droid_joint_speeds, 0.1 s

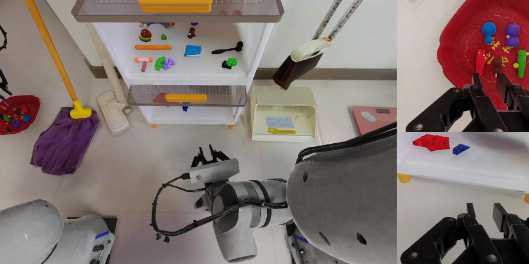R joints 59 10 13 -156 -114 120 -17, 288 -16 101, 88 21 -42, 23 -97 0, 32. L joints 29 55 22 -61 -19 99 3, 530 849 96, -17 -18 -97, -71 71 -1, 28. Camera 66 3 711, 43 1 -90, 2 -100 -1

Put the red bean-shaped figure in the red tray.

[0.00, 0.00, 0.00, 0.00, 0.00, 0.00, 0.00, 0.63, 0.01, 0.00, -0.01, 0.00, 0.01, 0.00, 0.00, 0.68]
